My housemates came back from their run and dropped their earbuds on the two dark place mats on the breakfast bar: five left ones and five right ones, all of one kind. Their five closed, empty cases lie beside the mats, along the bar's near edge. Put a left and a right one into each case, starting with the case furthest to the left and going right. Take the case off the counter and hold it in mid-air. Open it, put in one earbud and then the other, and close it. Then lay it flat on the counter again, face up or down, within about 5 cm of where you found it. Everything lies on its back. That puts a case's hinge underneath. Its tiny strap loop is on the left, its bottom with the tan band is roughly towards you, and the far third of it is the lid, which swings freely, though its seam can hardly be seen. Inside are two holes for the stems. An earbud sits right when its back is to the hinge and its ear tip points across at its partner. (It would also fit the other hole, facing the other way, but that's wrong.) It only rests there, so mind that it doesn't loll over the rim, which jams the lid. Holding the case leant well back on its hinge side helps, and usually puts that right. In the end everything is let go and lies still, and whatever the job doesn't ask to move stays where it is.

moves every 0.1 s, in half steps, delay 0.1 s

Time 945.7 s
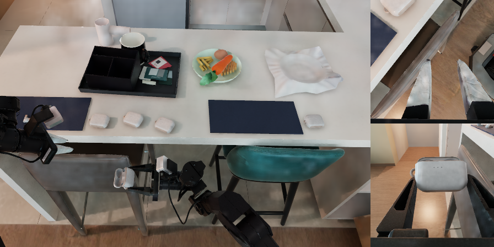C553 R458690338401490498498499600060 L416673356551574544565500424033

L432500525511466491500
L432502527513466491500
L432504525514466493500
L432504527514466493500
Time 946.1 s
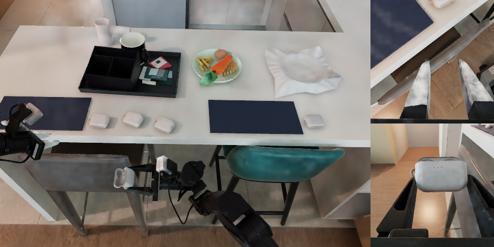C553 R458690338401490498498499600060 L403673362543566561582500442034

L434504527514466495500
L432506529514466497500
L432506527514466497500
L432508529514466497500
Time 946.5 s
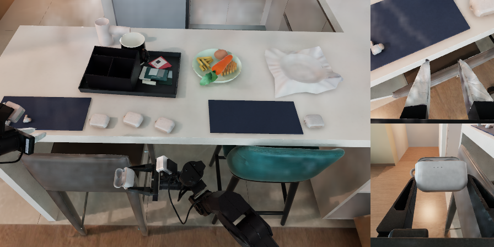C553 R458690338401490498498499600060 L391673368530557576593500463034

L434512531514466497500
L436516532514466497500
L440518532512468499500
L459514521508480499500
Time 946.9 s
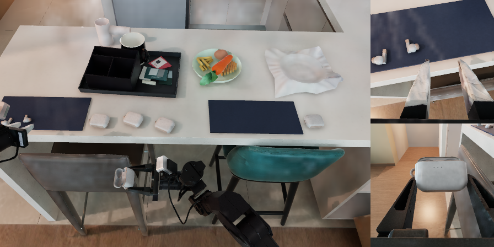C553 R458690338401490498498499600060 L379674375512548587599500486034

L471514520506482500500
L471514522506480502500
L478514524506482502500
L483516519506486500500
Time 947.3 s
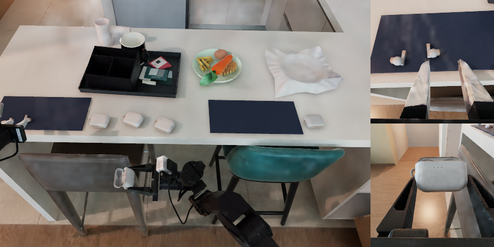C553 R458690338401490498498499600060 L372676380499543590600500500034

L493512513504494500500
L497512508
L497512508
L497512510
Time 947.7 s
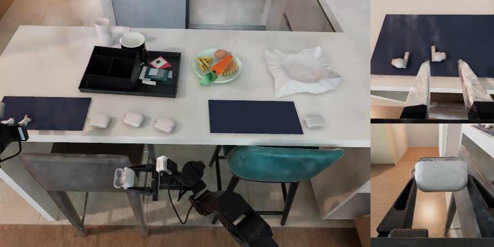C553 R458690338401490498498499600060 L371679382496541591600500504034

L497510512
L497508514
L497506512
L496504506
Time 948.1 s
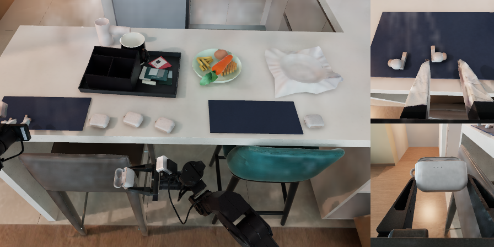C553 R458690338401490498498499600060 L371681384496542591600500504034

L496500502
L498496502
L498496502
L498496502
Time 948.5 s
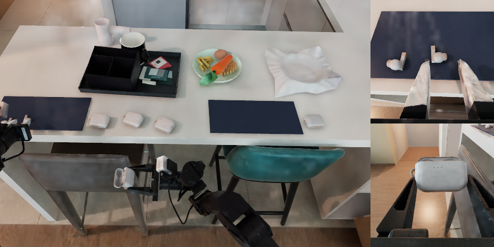C553 R458690338401490498498499600060 L371682384496542591600500504034

L498496502
hold
hold
hold
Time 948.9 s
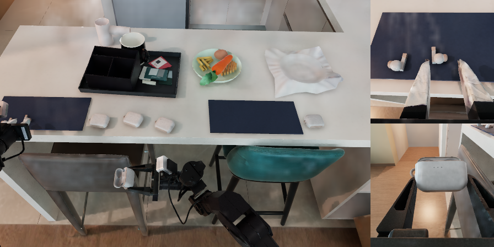C553 R458690338401490498498499600060 L370681385496541591600500505034

hold
L499514510
L499528520500498500500
L500542524
L501542522
L499528514
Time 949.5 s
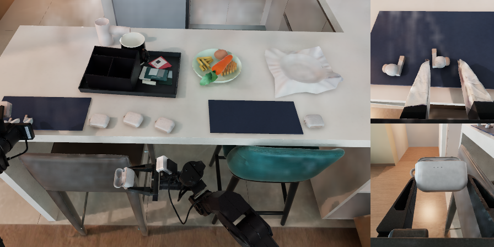C553 R458690338401490498498499600060 L370686388495541591600500506034

L499514508
L498508506
L500504504500500500465
L502506502498500500465
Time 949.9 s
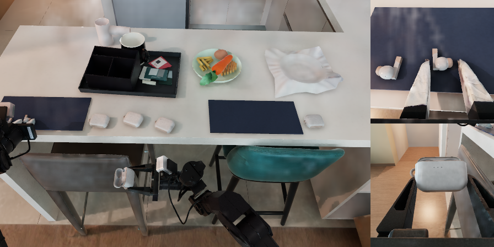C553 R458690338401490498498499600060 L370688390495541591600500506029

L500504500498500500477
L500504500498500500477
L500504498500500500477
L500496498
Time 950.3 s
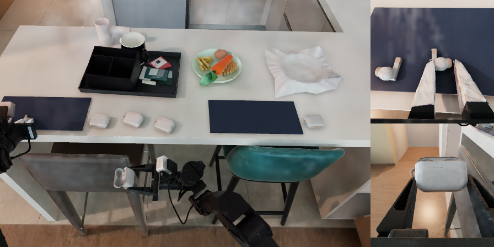C553 R458690338401490498498499600060 L370688390495541591600500506023

L502490498
L502478498
L500468500
L500470502
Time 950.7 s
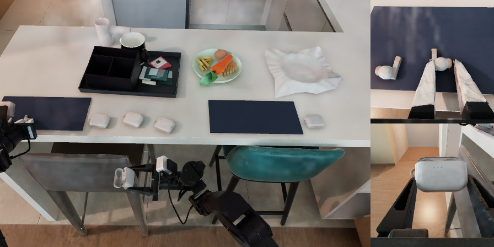C553 R458690338401490498498499600060 L370687390495543590600500506023

L500480502
L500496500
hold
hold
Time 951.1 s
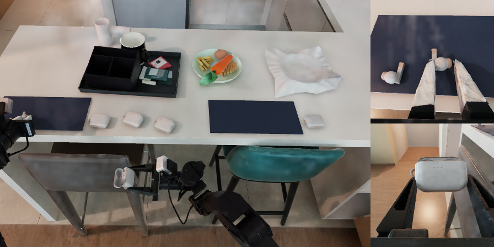C553 R458690338401490498498499600060 L370684390495541591600500506023

L507496482496510500490
L514496463492518501490
L522490446488526501490
L526488436486530501490
L538486437486532501490
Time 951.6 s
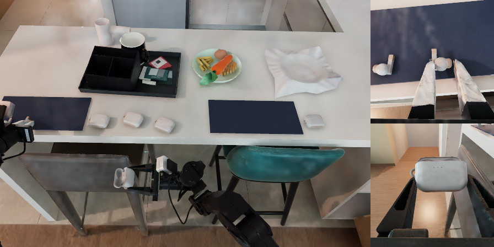C553 R458690338401490498498499600060 L375684384508548588600501490023

L544486441486532501490
L550486444486532501490
L551486448486532503490
L555482456488534505490
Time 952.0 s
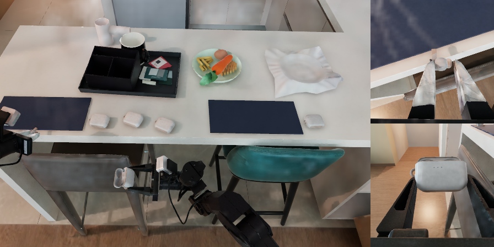C553 R458690338401490498498499600060 L384683372527557578594501467023

L557480460488534505490
L562480464488534505490
L566482465488534507490
L566482467488534507490
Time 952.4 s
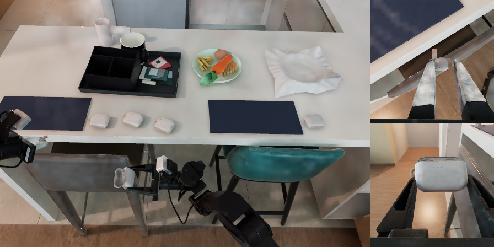C553 R458690338401490498498499600060 L395681363541566564584501445023

L568482467490536507490
L568482469491536509490
L568486471491534509490
L568486473491534511490
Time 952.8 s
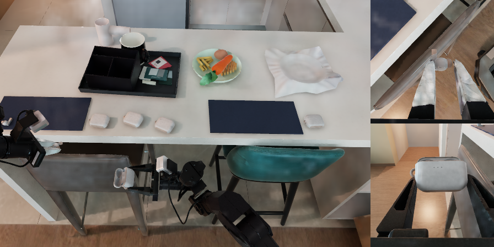C553 R458690338401490498498499600060 L409678357550572547567501426023

L566490471491534511490
L568492471493534511490
L568494471493534513490
L568496473493536513490
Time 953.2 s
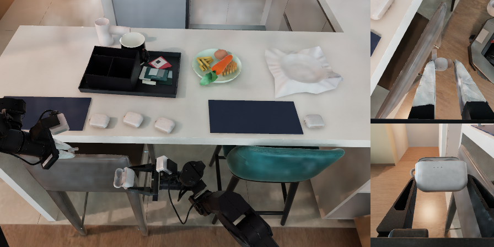C553 R458690338401490498498499600060 L423675350553580528545501411023

L570496473493536513490
L568502475495534514490
L570504475497536514490
L543502485497522508490
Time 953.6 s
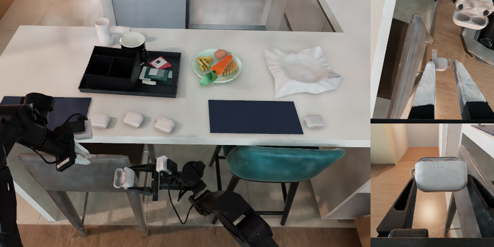C553 R458690338401490498498499600060 L437675344550586513522502402023

L537508487496518506490
L535512488499520508490
L541512487499522508490
L530508492498514504490
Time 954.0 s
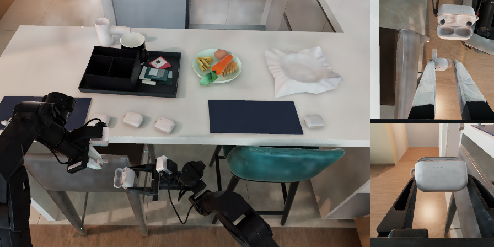C553 R458690338401490498498499600060 L443676342547588506510501401023

L518512497500506502490
L516514497
L516516495498502502490
L516512493
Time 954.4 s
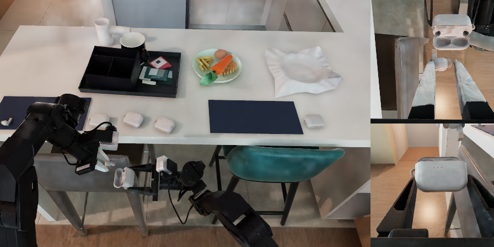C553 R458690338401490498498499600060 L447678341546589504505501400023

L514510495500504502490
L512512495
L514510497
L512510495498502500490
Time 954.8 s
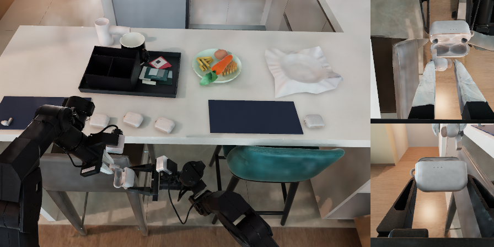C553 R458690338401490498498499600060 L450681341545589503503501400023

L506506498
L502504498
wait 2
L504510500
L506518498
